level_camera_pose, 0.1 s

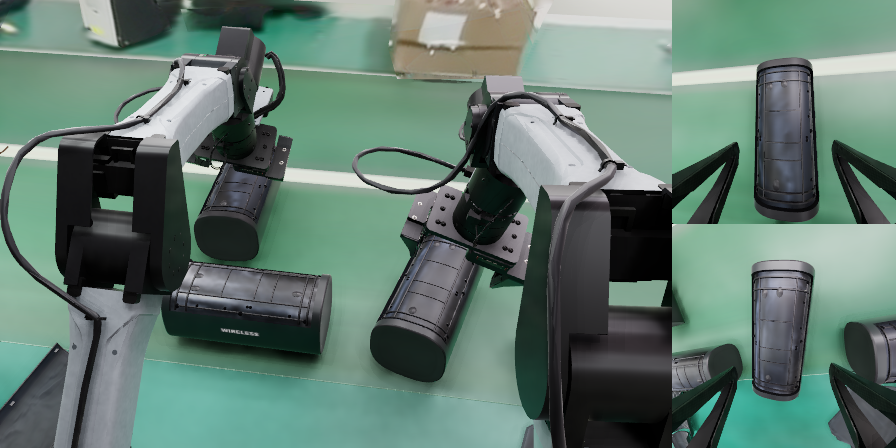R 142 506 530, -12 95 30, 92 22 -32, 98. L -143 525 759, -7 84 54, 98 16 -12, 98. Camera 647, 0 64 76, 100 0 0
R536626382488595530592522468098 L464631440493584554598516488098

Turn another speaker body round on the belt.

R535629385493594532590520461098
